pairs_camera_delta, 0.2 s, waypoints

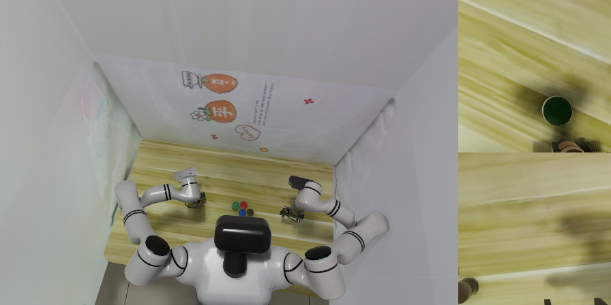R 264 275 1164, 0 44 90, 97 21 -10, 56. L -155 221 1277, -4 30 95, 96 -25 12, 34. Camera 1280, 0 -43 -90

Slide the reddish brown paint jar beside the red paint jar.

R: position x=+0 y=+0 z=+0 rotation rx=+0.0 ry=+0.1 rz=+0.0 grip=+1 | L: position x=+37 y=-5 z=+2 rotation rx=+0.0 ry=+3.7 rz=+7.6 grip=-7
